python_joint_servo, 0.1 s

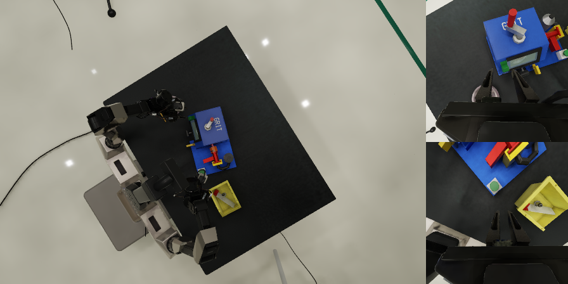R joints 66 85 -73 47 -38 21, 240 -119 147, 26 17 -95, 55 -84 0, 20. L joints -7 71 -55 4 -22 21, 375 235 173, 58 -44 -69, -59 -81 2, 44. Camera 382 -31 1459, 3 5 -100, 85 -52 0
right.servo_j([1.152, 1.491, -1.281, 0.816, -0.659, 0.360])
right.gripper.move(0.020)
left.servo_j([-0.124, 1.241, -0.954, 0.062, -0.392, 0.370])
left.gripper.move(0.044)

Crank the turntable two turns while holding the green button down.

left.servo_j([-0.111, 1.203, -0.916, 0.055, -0.374, 0.353])
left.gripper.move(0.045)
